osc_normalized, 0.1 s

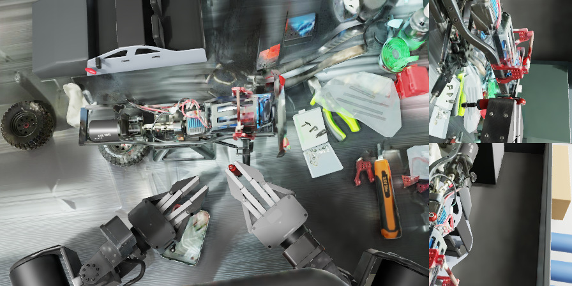R 256 -27 174, 83 56 -3, 56 -82 12, 11. L 249 45 101, 59 -79 -16, -79 -60 6, 16. Camera 144 -24 852, 24 4 -97, -10 -99 -7

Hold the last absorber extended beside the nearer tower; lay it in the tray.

[-0.010, 0.005, -0.003, -0.027, 0.006, 0.024, 1.00, -0.008, 0.038, 0.004, 0.012, 0.002, 0.006, 0.07]
